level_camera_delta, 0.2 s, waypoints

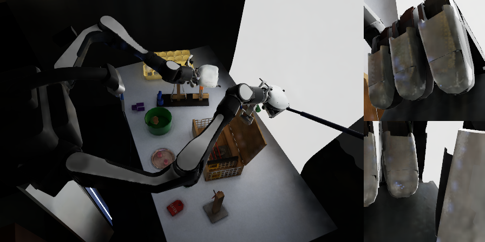R 290 785 652, -13 76 63, -99 -6 -13, 28, tips 34 99 69, 35 45 75, 22 72 5, 35 72 -11, 51 70 -24. L 92 873 872, -1 100 9, 100 0 2, 34, tips 37 -102 73, 37 -42 74, 19 -71 12, 34 -70 -2, 41 -78 -26. Camera 1023, 0 80 60, 100 0 0

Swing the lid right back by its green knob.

R500500500500500500509t500500500i500500500 L500500500500500500506t500501500i500500500
